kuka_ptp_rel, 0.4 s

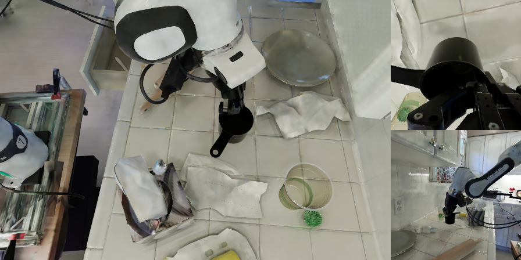R joints 4 4 -4 -124 -10 146 28, 626 -13 109, 31 -11 -94, 35 94 1, 8. Camera 508 -305 595, 3 45 -89, 100 -6 0

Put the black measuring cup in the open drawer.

PTP_REL {A1 1.21, A2 -6.09, A3 2.19, A4 -5.24, A5 -1.09, A6 -1.16, A7 2.32}
GRIP(0.0)
